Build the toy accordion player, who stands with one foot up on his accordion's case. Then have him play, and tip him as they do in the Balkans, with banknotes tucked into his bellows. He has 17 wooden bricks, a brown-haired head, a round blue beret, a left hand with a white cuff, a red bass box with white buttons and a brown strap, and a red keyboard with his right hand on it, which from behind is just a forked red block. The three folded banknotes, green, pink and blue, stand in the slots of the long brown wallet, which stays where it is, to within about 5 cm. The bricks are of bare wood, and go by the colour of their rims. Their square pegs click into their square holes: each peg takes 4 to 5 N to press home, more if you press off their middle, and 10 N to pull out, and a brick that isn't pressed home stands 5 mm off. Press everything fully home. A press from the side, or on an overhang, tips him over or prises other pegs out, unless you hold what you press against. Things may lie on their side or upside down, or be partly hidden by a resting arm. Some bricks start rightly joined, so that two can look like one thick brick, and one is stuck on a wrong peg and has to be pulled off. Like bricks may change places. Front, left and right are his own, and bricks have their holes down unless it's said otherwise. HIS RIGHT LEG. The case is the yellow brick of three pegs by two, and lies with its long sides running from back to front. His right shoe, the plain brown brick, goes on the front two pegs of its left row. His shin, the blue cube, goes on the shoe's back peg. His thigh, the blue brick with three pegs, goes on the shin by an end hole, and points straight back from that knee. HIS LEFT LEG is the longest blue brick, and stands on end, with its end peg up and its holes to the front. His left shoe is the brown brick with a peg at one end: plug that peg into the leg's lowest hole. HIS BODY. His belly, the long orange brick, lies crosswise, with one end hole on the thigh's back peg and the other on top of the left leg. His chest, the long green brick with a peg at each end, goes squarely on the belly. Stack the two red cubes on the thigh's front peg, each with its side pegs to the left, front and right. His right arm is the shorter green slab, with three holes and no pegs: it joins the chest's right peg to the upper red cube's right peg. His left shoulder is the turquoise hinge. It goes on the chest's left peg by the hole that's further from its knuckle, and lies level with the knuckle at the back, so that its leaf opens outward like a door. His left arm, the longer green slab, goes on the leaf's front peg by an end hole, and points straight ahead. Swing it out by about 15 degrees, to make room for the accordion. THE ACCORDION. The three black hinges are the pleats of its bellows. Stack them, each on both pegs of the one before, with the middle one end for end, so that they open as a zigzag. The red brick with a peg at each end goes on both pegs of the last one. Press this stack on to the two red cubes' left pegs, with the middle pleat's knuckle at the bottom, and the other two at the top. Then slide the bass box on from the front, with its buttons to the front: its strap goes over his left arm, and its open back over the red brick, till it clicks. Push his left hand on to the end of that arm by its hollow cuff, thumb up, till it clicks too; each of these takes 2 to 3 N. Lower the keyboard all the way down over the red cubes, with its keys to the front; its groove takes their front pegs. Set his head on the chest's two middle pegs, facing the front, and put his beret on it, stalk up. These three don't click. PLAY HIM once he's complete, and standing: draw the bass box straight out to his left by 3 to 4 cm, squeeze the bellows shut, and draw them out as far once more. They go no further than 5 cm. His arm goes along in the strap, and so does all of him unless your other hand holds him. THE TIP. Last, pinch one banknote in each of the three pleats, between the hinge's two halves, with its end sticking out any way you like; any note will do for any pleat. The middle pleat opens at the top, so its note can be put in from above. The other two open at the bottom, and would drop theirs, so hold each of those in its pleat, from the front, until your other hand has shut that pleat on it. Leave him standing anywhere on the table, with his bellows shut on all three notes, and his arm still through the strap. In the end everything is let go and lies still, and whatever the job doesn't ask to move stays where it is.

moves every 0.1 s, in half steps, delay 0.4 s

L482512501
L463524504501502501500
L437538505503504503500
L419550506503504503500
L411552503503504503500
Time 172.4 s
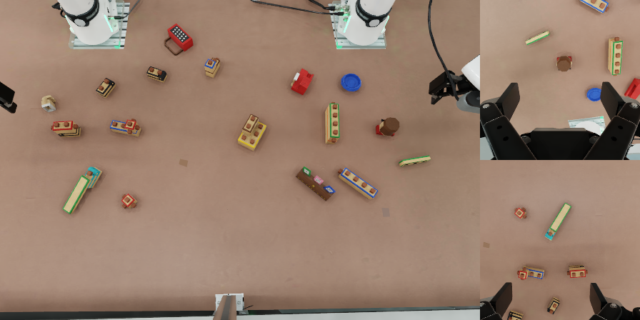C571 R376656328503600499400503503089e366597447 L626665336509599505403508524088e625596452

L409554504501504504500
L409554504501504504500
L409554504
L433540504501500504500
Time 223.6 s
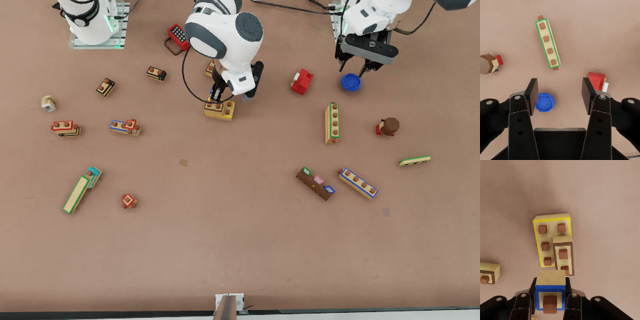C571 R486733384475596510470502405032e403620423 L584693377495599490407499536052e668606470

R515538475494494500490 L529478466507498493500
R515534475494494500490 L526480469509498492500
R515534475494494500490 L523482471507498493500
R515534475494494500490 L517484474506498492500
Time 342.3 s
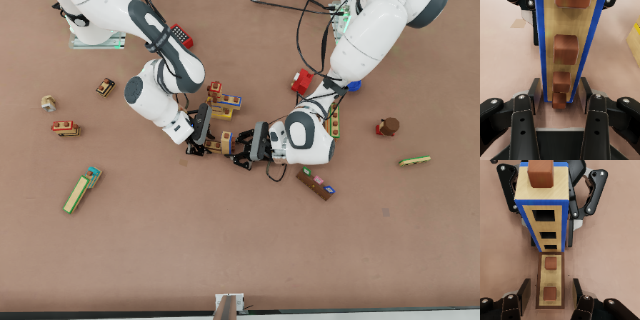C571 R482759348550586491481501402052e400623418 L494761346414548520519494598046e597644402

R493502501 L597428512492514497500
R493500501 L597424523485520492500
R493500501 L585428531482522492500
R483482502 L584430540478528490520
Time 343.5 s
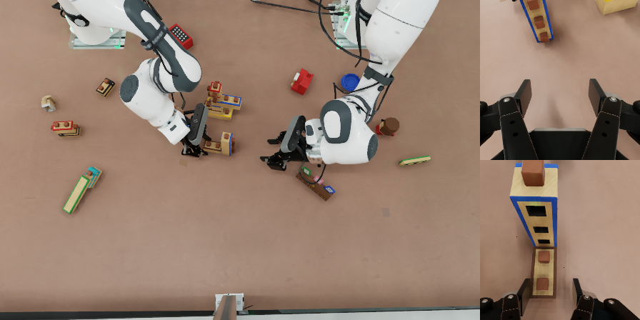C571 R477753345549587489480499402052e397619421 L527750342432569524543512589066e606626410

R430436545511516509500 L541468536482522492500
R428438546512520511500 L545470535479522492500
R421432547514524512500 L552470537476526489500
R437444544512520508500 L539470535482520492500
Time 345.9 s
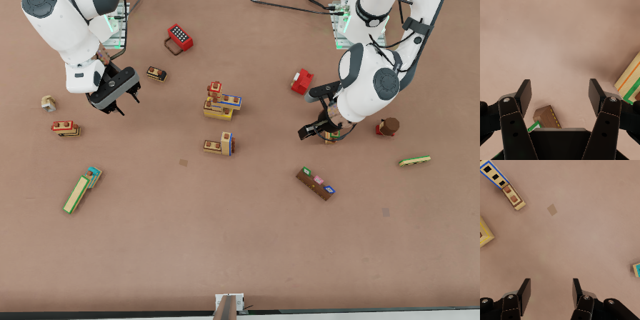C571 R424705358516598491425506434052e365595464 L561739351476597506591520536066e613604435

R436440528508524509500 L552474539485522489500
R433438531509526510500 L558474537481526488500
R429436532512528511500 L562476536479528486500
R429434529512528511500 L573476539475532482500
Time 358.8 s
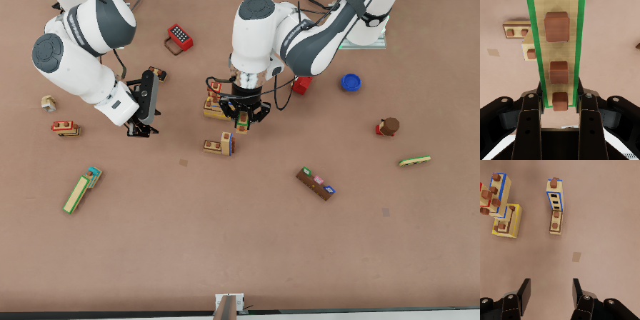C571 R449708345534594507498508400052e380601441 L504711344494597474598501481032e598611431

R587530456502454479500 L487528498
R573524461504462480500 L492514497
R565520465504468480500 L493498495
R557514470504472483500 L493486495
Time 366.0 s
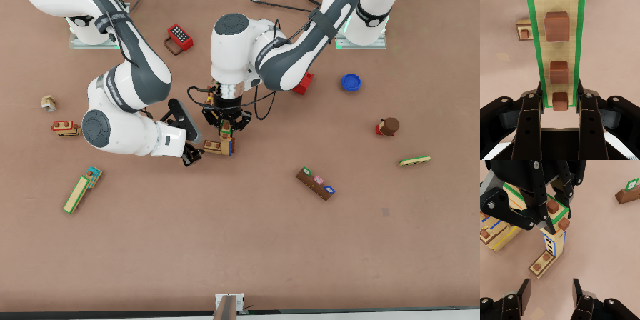C571 R475718333543587525550500413052e393620417 L494721343495596473598500479032e591618425

L508554515507500496490
L509560516507500496490
L511560515509500495490
L509560516509500495490
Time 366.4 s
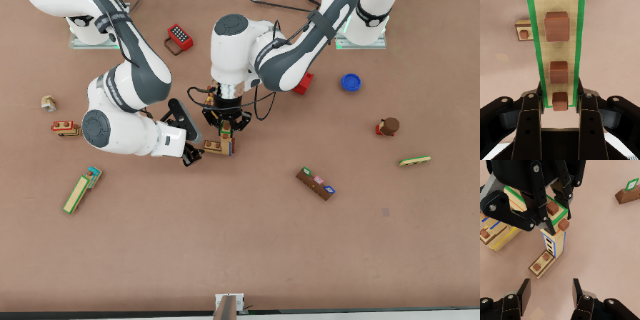C571 R475718333543587525550500413052e393620417 L494722343495596472598499479033e591618425

L508546512506500497490
L505532509
L503518506501500499490
L501506501
L501506501
L501506501
L501506501
L501506501
L501506501
L501506501
L501506501
L501506501
L501506501
L501494501
L501482501
L501470501
L501458501
L500450506
L498442510
L500450521
L505458533501502504490
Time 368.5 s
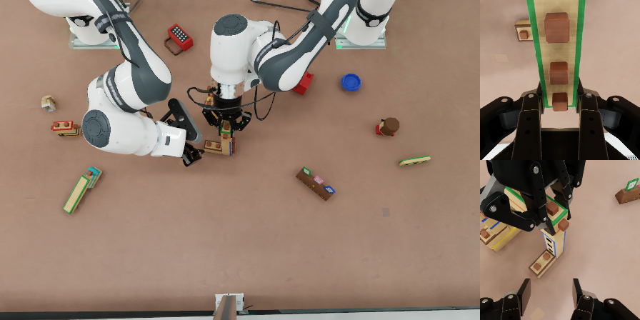C571 R475719333543587525550500413052e393620417 L495722343496596472598498479032e591618425

L507462531
L512470535
L514472533
L512474535
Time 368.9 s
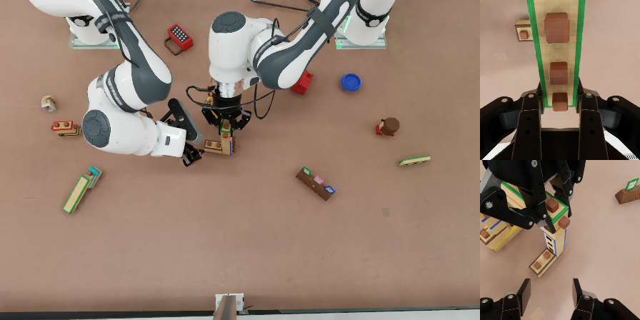C571 R475719333543587525550500413052e393620417 L494720343496596472598498479032e591618426

L510472532501500507490
L510472532501500507490
L510472532501500507490
L510472532501500507490
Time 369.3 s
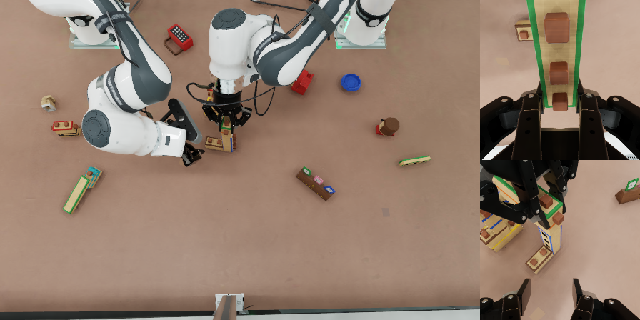C571 R475719333543587525550500413052e393620417 L495721346497596473598497478032e591617427

L509470527501500507490
L507470523501498507490
L506468519500498506490
L505466514500498506490
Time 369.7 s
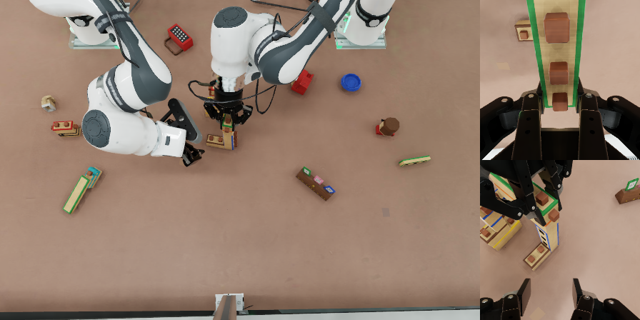C571 R475719333543587525550500413052e393620417 L496722349497596473597497478032e592616428

L505466514500500506490
L505466514500500506490
L505466514500500506490
L505466514500500506490
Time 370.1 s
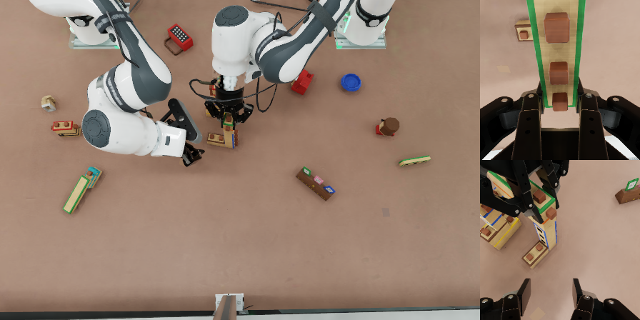C571 R475719333543587525550500413052e393620417 L496722349497596474597497478032e592615428

L505466514500500506490
L504468513500500506490
L505476509
L506488503
hold
L500502497
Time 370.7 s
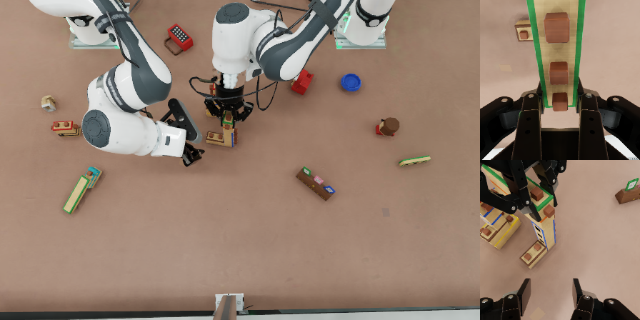C571 R475719333543587525550500413052e393620417 L496720351495596473598499478032e593614430

L499504496
L496502496
L496500496
L496500496
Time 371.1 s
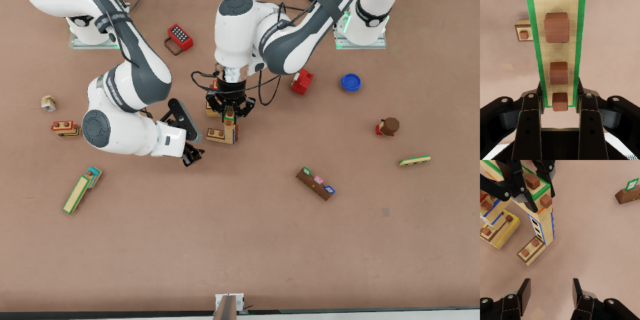C571 R475719333543587525550500413052e393620417 L497718352495596473598499478032e594612431

L496500496
L496500496
L496500496
L496500496
L496500496
L497500494
L497500497
L497502497
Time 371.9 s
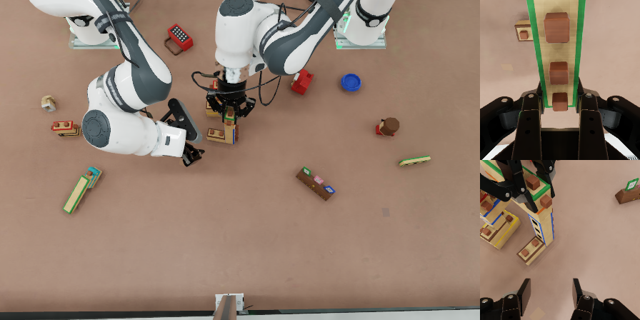C571 R475719333543587525550500413052e393620417 L497718352495596473598499478032e594612431

L496502498
L496502498
L504502502500496500490
L510502505500490500490
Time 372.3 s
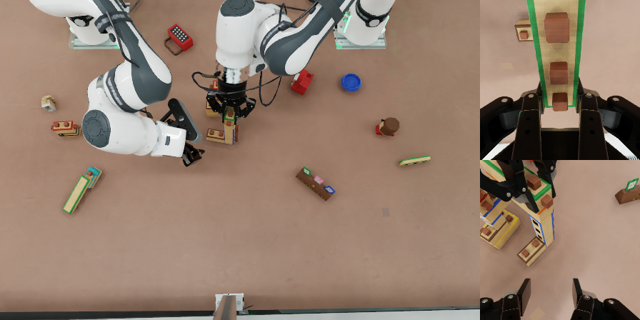C571 R475719333543587525550500413052e393620417 L497718352494596473598500479032e595612431

L518504508501486499490
L525502513501482499490
L528500513500480497490
L532496511500482497490
L529494509499484496490
L528494507499486496490
L528496507500486494490
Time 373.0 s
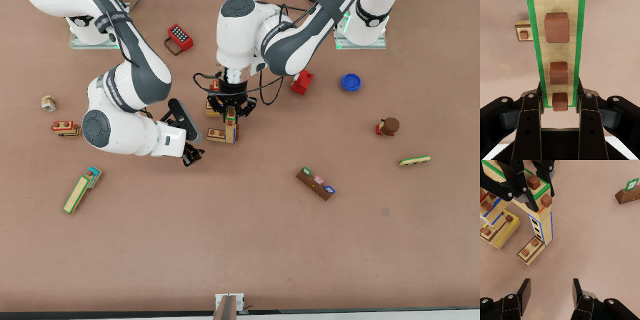C571 R475719333543587525550500413052e393620417 L498719353495596474599501485032e595612432

L525496507500488494490
L524496505500488494490
L520498504499490496490
L517500504499492496490
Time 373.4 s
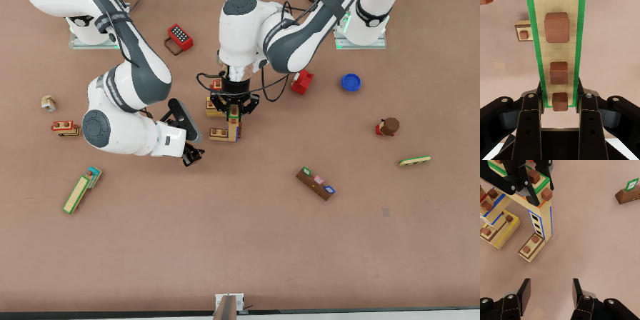C571 R475719333543587525550500413052e393620417 L501719354497597474600501490032e596611433

L513500502499494496490
L511498501499496496490
L510496499499496496490
L510496499499496496490
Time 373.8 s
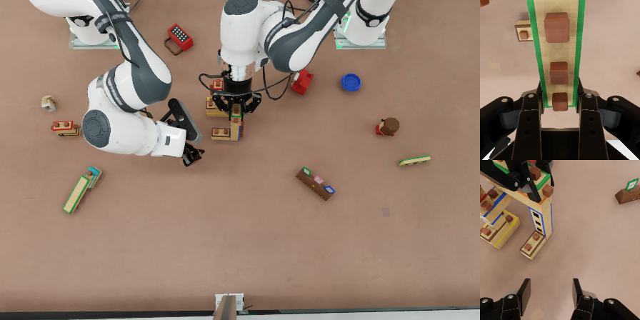C571 R475719333543587525550500413052e393620417 L502719355498597474600500494032e596610433

L510496499499496496490
L510496499499496496490
L510496499499496496490
L508496500
L504496502
L500496503
hold
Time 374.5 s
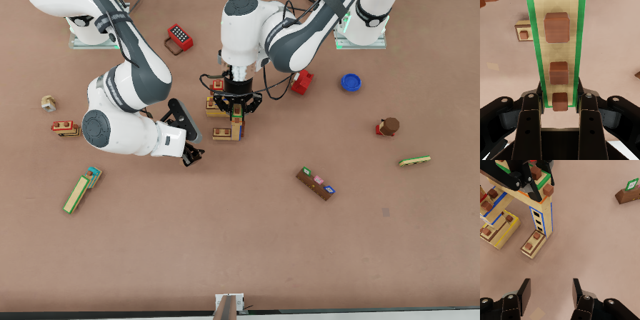C571 R475719333543587525550500413052e393620417 L503720355499597475600500495032e596610433

hold
hold
L500502494
L500502494
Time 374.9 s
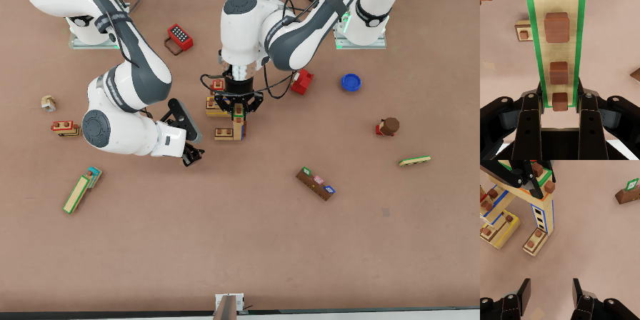C571 R475719333543587525550500413052e393620417 L504719355500597474600498496032e596610434

hold
hold
hold
hold
hold
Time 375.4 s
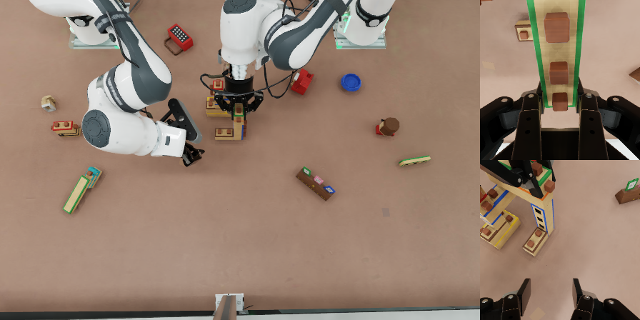C571 R475718333543587525550500413052e393620417 L503719355501597474600498496032e596610434

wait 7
L497502500
L496502501
L496502501
L496502501
L496502501
L496502501
L497502500
L497502500
L499502499
L499502499
L500502497
L499502496
hold
hold
hold
hold
L500498497497500500490
L501498499
hold
hold
hold
hold
L503500503
L503500503497498503490
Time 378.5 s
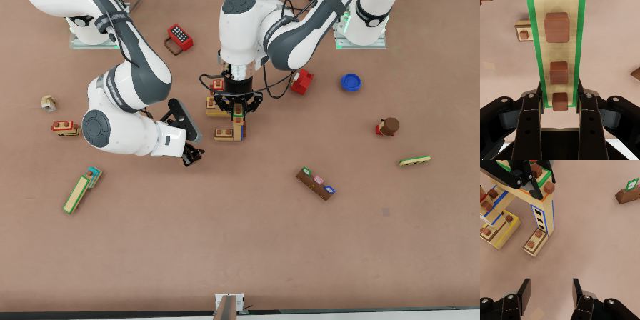C571 R475718333543587525550500413052e393620417 L503719355501596473600498495032e596610434

L501500504
L503500506
L505502506
L507502507
L507502507
L507502507
L507502507
L507502507
L507502507
L507498505
L507498505
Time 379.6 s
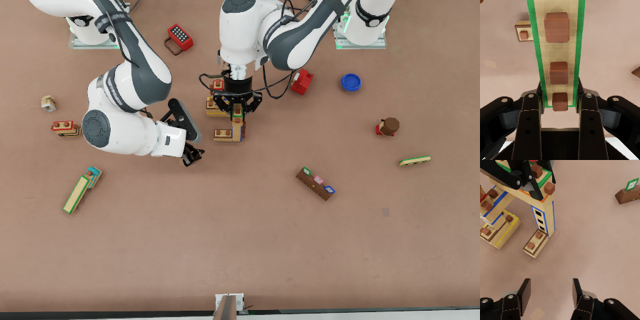C571 R475718333543587525550500413052e393620417 L503719355500596473600499495032e596610434

L507498505
L507500505
L506500503
L506498503
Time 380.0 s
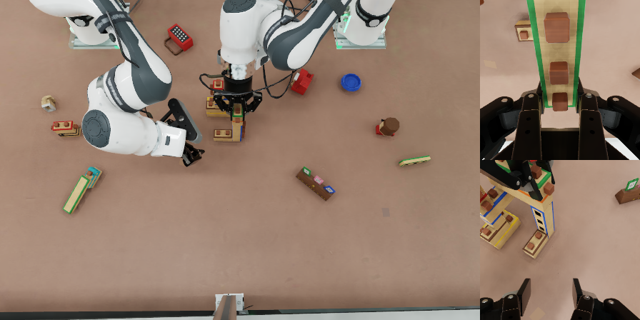C571 R475718333543587525550500413052e393620417 L503719355500596472600499496032e596610434

L506498503
L506498503
L506498503
L506498503
L506498503
L506500503
L504500502
L503498500
hold
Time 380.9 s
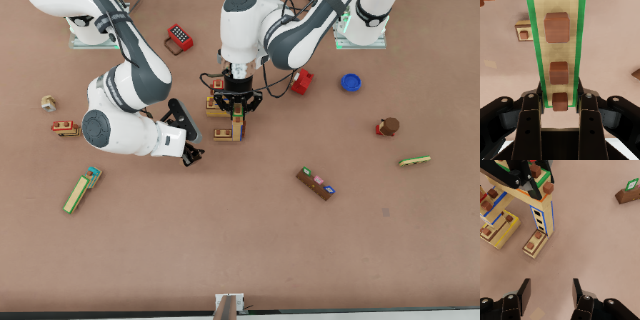C571 R475718333543587525550500413052e393620417 L503719355500596472600499496032e596610435

hold
hold
L502504496
L502510496
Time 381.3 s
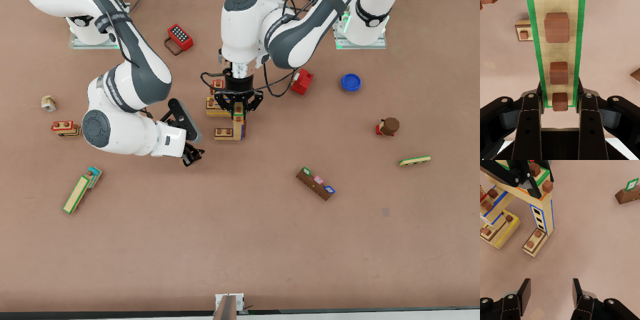C571 R475718333543587525550500413052e393620417 L504720356500596472600499496032e596609435

L502512496
L500516497
L499512499
L497508497
L497504497
L497502497
L497502497
L497502497
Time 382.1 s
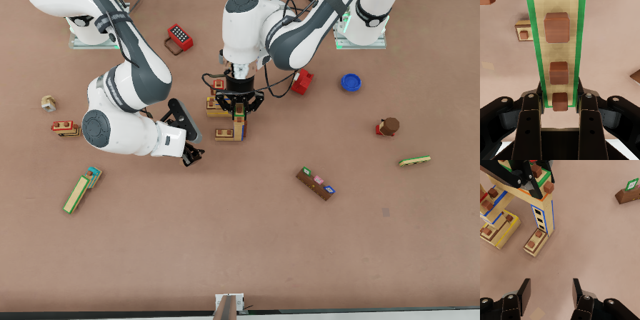C571 R475718333543587525550500413052e393620417 L504721356500596472600499496032e596609435

L497502497
L497504497
L497502497
L497502497
L497502497
L497502497
L497502497
L497502497
L497502497
L497502497
L497504497
L497504497
L497504497
L497502497
L497502497
L497502497
L497502497
L497502497
L497502497
L496502498
L496500498
L496500498
L496500498
L496500498500500500520
L496500498500500500520
L497502497500500500520
L497502497501500499515
L497504500
L497504503
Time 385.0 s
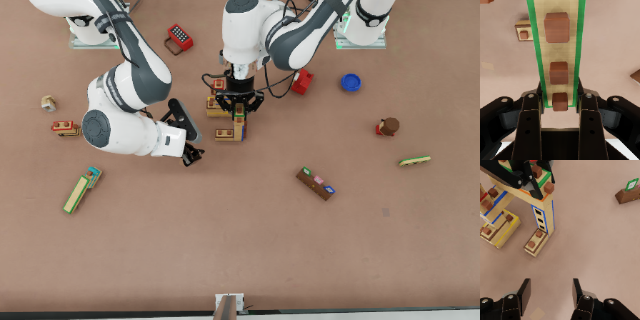C571 R475718333543587525550500413052e393620417 L504721356500596472600499496037e596609435

L498506504
L498506504
L500506503
L500506503
